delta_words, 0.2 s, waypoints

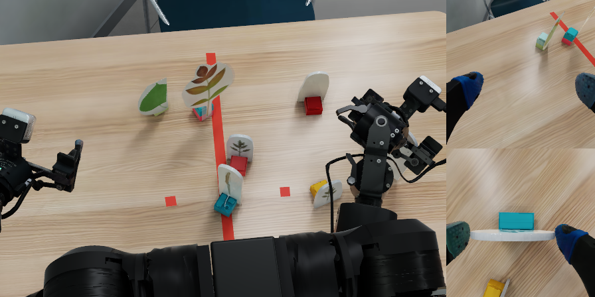R 310 979 515, 41 81 41, 70 1 -72, 81. L -275 901 469, 32 47 82, 93 0 -36, 92. Camera 1120, 0 90 44, 100 0 0

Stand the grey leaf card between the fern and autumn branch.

R left 1 up 3 away 1 tipright 1 close 41 L right 0 tipaway 0
